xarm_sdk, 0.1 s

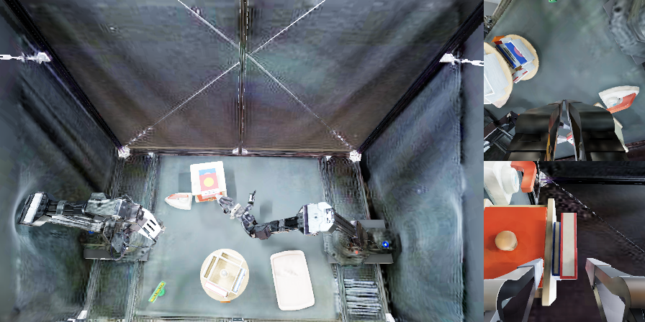R 152 91 127, 67 74 0, -1 1 100, 43. L -11 274 282, -5 -30 -95, 61 75 -27, 0. Camera -224 9 1256, 44 -1 -90, 1 -100 2
right.set_servo_cartesian([151.9, 91.1, 127.2, 90.0, 0.7, 137.9])
right.set_gripper_position(597)
left.set_servo_cartesian([-11.5, 274.0, 282.0, -164.4, 8.5, 143.3])
left.set_gripper_position(0)

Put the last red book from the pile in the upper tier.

right.set_servo_cartesian([157.3, 101.3, 130.4, 89.6, 0.3, 138.1])
right.set_gripper_position(618)
left.set_servo_cartesian([-11.3, 273.8, 282.1, -164.4, 8.4, 143.3])
